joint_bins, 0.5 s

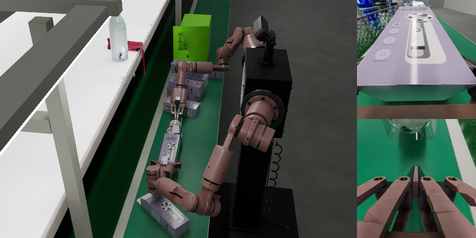R joints -81 59 89 -91 83 82 -73, 369 -217 45, 1 70 -71, 100 -1 0, 0. L joints -104 -63 134 -85 -118 40 97, 361 107 57, -1 -95 -32, -100 1 -1, 78. Camera 114 1551 1291, 11 -82 -56, -99 -14 0

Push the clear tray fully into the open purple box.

129 135 124 129 121 124 128 1 88 156 201 102 164 73 57 233
